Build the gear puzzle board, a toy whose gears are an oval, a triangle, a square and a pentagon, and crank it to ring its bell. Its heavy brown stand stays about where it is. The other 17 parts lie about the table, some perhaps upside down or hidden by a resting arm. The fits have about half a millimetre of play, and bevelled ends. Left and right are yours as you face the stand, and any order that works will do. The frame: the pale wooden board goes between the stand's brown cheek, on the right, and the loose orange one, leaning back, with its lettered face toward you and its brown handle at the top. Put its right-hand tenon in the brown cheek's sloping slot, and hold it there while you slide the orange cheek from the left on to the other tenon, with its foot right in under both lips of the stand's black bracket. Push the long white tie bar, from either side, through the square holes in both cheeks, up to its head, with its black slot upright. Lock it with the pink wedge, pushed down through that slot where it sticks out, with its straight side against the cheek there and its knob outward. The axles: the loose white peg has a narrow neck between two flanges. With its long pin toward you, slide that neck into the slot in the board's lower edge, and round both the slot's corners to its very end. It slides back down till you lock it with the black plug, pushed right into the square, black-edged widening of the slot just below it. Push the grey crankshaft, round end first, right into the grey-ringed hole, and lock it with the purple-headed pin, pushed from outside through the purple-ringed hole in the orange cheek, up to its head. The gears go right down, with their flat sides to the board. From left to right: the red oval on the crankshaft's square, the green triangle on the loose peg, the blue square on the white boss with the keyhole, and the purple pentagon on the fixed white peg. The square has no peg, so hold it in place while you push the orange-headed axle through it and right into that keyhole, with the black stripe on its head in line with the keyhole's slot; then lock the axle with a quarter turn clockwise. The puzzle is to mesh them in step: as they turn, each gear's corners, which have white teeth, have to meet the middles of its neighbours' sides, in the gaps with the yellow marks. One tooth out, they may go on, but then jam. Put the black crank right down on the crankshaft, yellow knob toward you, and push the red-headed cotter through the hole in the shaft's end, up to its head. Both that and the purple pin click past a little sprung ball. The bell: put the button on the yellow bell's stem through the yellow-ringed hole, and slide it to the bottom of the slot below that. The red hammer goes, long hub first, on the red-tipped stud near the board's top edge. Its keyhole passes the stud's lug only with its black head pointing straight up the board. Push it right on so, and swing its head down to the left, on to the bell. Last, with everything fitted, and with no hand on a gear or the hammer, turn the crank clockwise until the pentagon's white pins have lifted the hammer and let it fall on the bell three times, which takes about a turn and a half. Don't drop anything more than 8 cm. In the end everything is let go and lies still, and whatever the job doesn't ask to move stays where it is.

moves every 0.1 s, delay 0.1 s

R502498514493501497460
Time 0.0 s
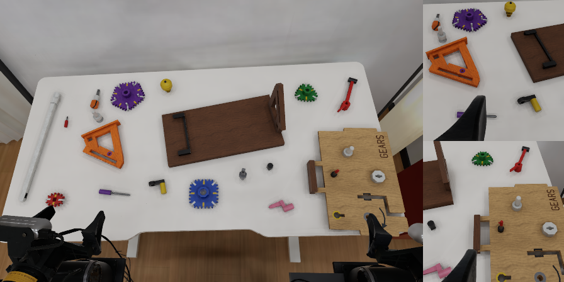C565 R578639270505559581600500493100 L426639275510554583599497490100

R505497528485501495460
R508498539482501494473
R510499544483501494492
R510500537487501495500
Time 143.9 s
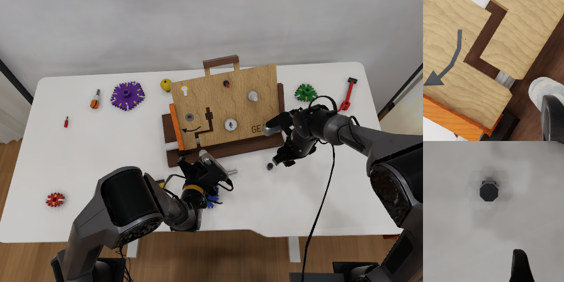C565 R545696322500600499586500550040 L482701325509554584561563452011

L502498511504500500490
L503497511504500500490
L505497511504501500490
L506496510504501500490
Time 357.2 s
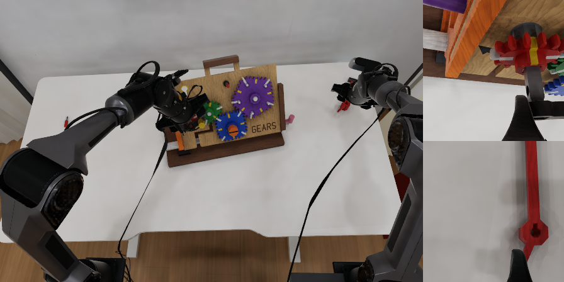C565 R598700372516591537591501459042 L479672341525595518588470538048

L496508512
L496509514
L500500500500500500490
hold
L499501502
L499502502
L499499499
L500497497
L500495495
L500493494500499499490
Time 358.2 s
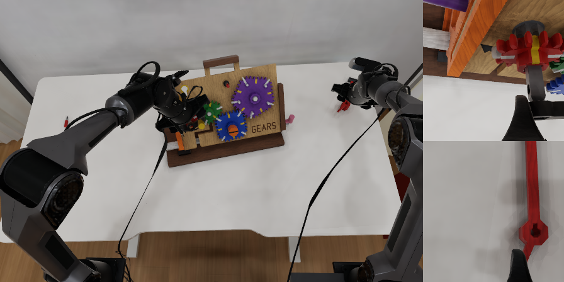C565 R598700372516591537591501459042 L479672340525595517588470537048

L499496497
L498499501
L498501503
L498502504
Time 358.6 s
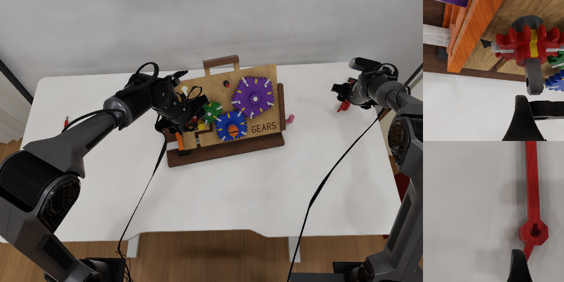C565 R598700372516591537591501459042 L479671339525595518588470537048

L498502504
L498502504
L498502504
L498502504
L499501503
L500500502
hold
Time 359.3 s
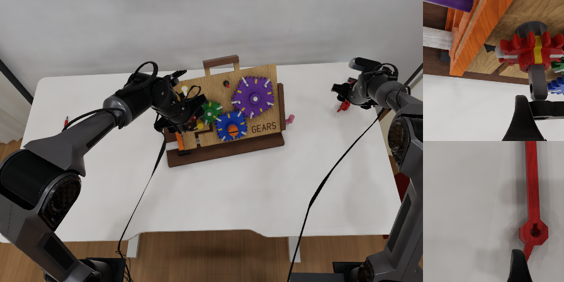C565 R598700372516591537591501459042 L478671340525595518588470538048

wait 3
L502498498
L503497496
L504497495
L503498497
L502500499
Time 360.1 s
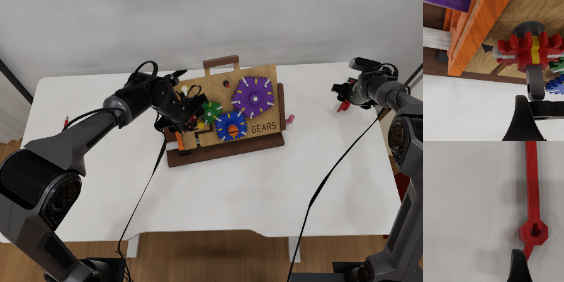C565 R598700372516591537591501459042 L479671340525595518587470538048

L501500501
L500501502
hold
hold
hold
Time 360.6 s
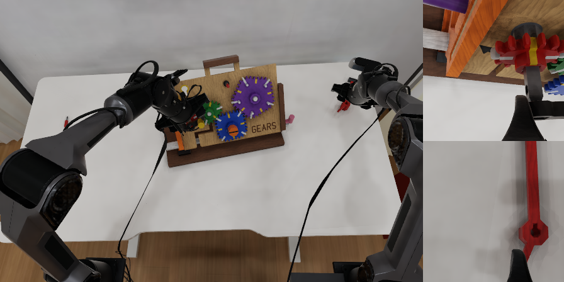C565 R598700372516591537591501459042 L479671341525595518587470538048

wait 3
L501500500
hold
L500501500
L500502501
L500502502
L500502502
L499502503
L499503503
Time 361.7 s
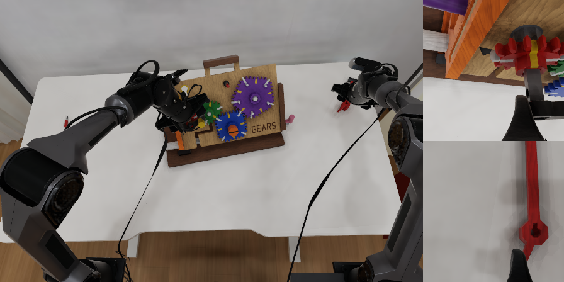C565 R598700372516591537591501459042 L479672341525595518587470538048

L499504504
L498504504
L498506506502500501490
L499506506
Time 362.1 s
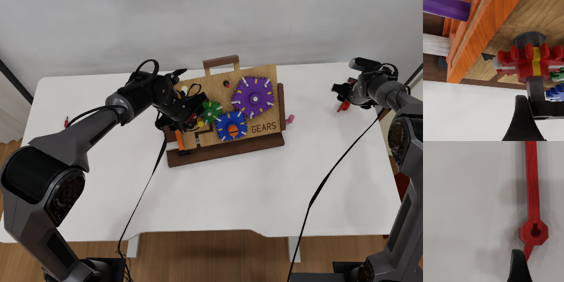C565 R598700372516591537591501459042 L478673342525595518587470538048

L499505505502500500490
L499506506
L499506506
L498507507
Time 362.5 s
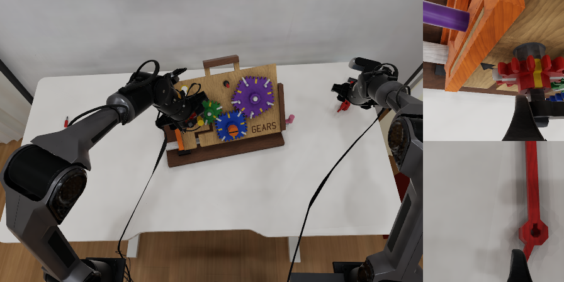C565 R598700372516591537591501459042 L478674344525595520587469539048

L499506507
L499505505
L500502502
L500502502
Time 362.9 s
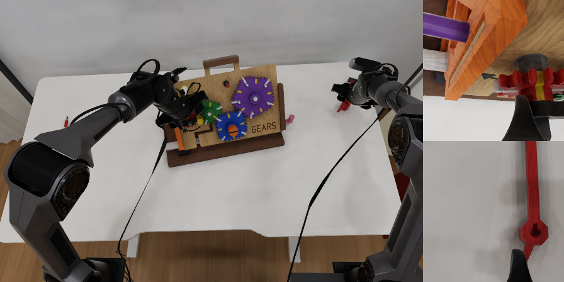C565 R598700372516591537591501459042 L478675346525595520587469538048

L500503502
L500503502
L500502502
L500502502
L500502502
L500502502
L499503502
L498503503501500500490
L498504504
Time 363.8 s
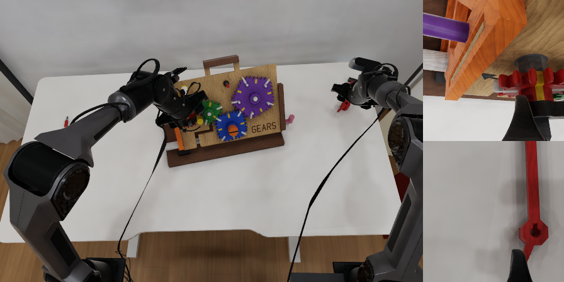C565 R598700372516591537591501459042 L478675346525595519587469538048

L498504504502499501490
L499504504
L499504504
L498504504
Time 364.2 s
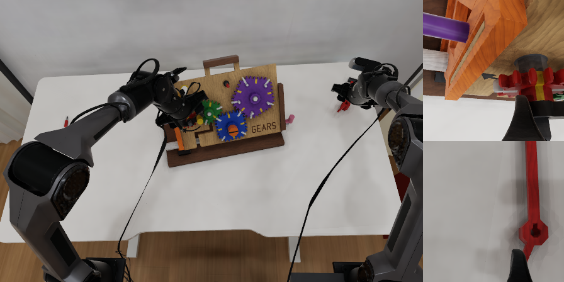C565 R598700372516591537591501459042 L478675346525595519587469538048

L498504504
L498504504
L498504504
L498504504
L498504504
L500503502501500500490
L502502500
L503501499
L502501499501500500514
L503501499501500500510
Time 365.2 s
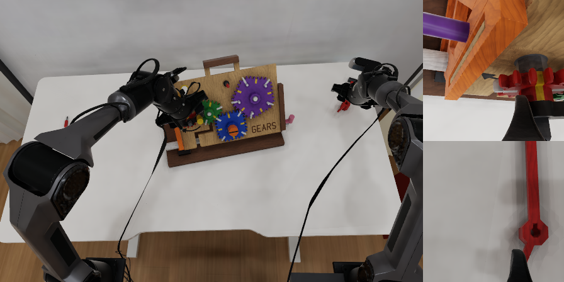C565 R598700372516591537591501459042 L478675346525595519587469538049

L503501499501500500507
L501500496
L501500494
L501500494
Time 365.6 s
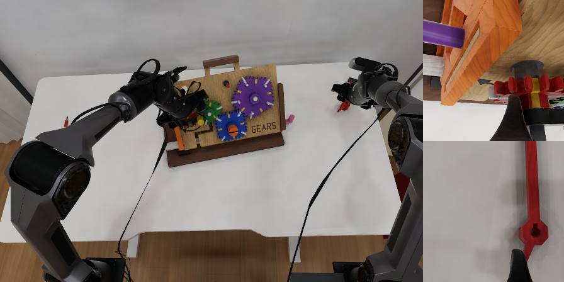C565 R598700372516591537591501459042 L478676347526594521587468538057

L501500495
L501499496
L501498497
L502498497
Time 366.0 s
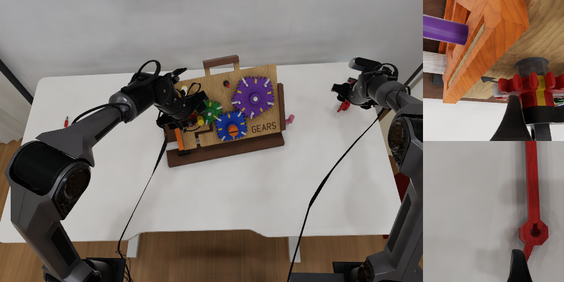C565 R598700372516591537591501459042 L478676346525595520587469538057

L502498498
L501498499
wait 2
L497488497
L493477495
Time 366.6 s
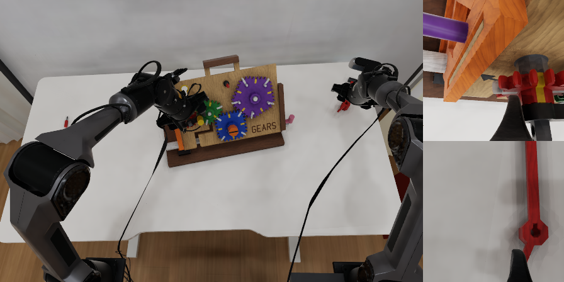C565 R598700372516591537591501459042 L478675345525595520587469538057

L479475497499500502471
L466478501499500503471
L465484504499500503484
L459494507499500504500
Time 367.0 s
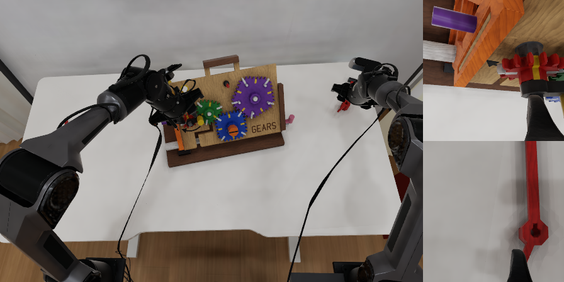C565 R598700372516591537591501459042 L472668344524595519588471538029

L456502508499500505500
L452507508499501505500
L464506506499500504500
L463509504498500504500
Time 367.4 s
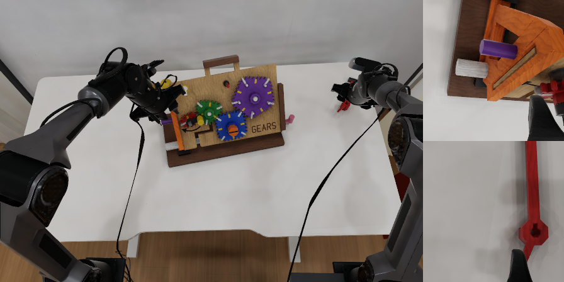C565 R598700372516591537591501459042 L460669346520596519589474537028

L460511505498501505500
L453514505497501505500
L463512504497501504500
L462515504497501504500
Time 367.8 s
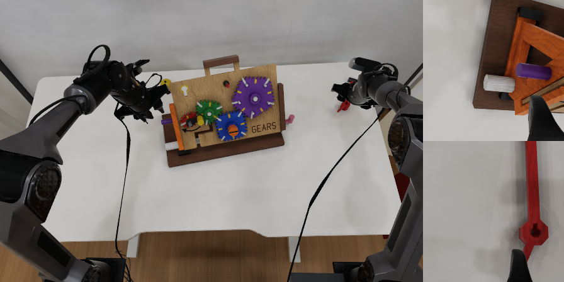C565 R598700372516591537591501459042 L450670349517597518590477537028

L460518504496501504500
L453520506496502505500
L464516504497501504500
L463514505498501503500
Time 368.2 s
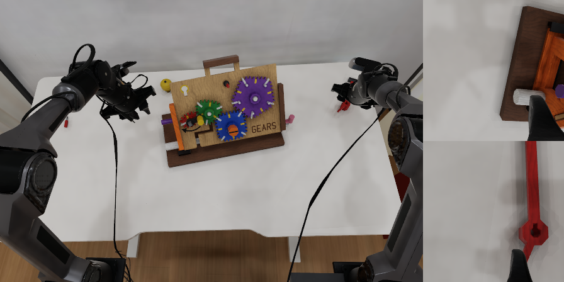C565 R598700372516591537591501459042 L441674350515598516591480535028

L460514507498501503500
L454517509498502504500
L464513507498501503500
L464513506498501503500
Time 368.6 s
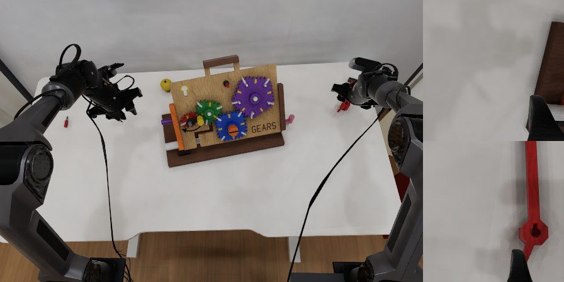C565 R598700372516591537591501459042 L430678352512598515593483534028

L461514506498502503500
L453517507498502503500
L463514504498501503500
L463514504498502503500
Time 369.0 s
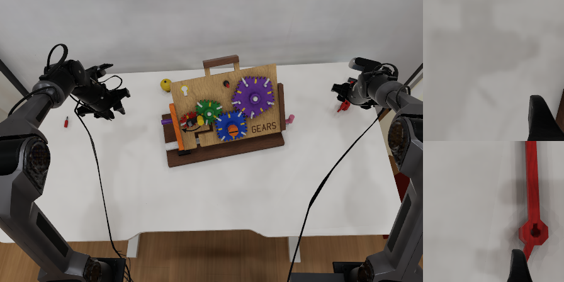C565 R598700372516591537591501459042 L418682355510598514594486532028

L460514505498503503500
L453516506499504503500
L462513503499502502500
L463514503499502502500
